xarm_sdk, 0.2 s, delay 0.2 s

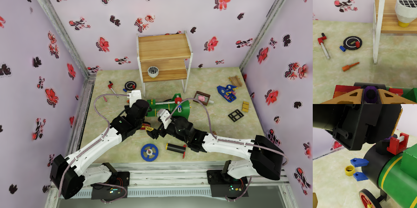R 235 70 220, 55 81 -22, 82 -57 -4, 93. L 327 152 250, 89 6 -44, 6 -100 0, 13. Camera -129 44 961, 53 1 -85, -1 -100 -2
right.set_servo_cartesian([234.5, 70.3, 220.3, -168.9, -77.1, 44.3])
right.set_gripper_position(850)
left.set_servo_cartesian([327.3, 151.7, 250.4, -179.5, -63.6, 3.1])
left.set_gripper_position(119)

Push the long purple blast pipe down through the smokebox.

right.set_servo_cartesian([234.4, 70.4, 220.3, -168.8, -77.2, 44.3])
left.set_servo_cartesian([326.5, 152.1, 246.3, -178.2, -63.2, 2.1])
left.set_gripper_position(0)
